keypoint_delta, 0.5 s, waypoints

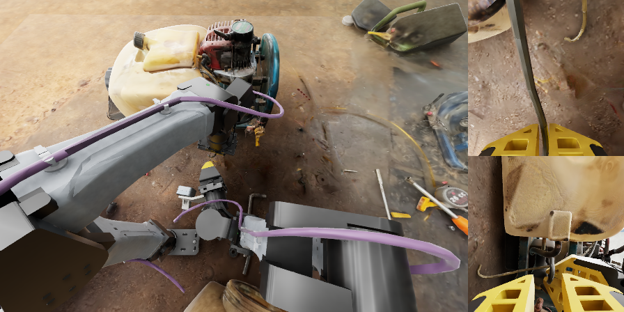R -73 440 153, -25 7 96, -10 -99 5, 16. L -50 432 214, -11 98 19, 97 15 -21, 3. Camera 557, 0 92 39, 100 0 0

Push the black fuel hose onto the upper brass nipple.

R501502501507490503509499502 L500501500496499501505500499
